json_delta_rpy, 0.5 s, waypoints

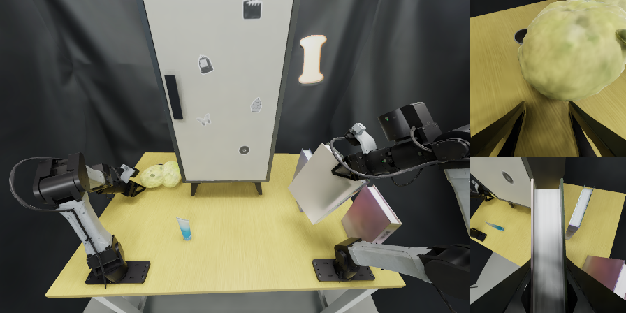R 132 -319 373, 54 38 -75, 41 -90 -16, 32. L 389 485 30, 64 -36 -67, -47 -88 3, 64. Camera -250 -5 723, 79 -1 -61, -1 -100 0

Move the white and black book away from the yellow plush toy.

{"right": {"position": {"x": 3.2, "y": 6.1, "z": 34.9}, "rotation": {"roll": 4.9, "pitch": -8.3, "yaw": 0.3}, "grip": 0.00}, "left": {"position": {"x": 10.5, "y": -5.1, "z": 9.5}, "rotation": {"roll": -1.4, "pitch": -3.0, "yaw": -2.4}}}
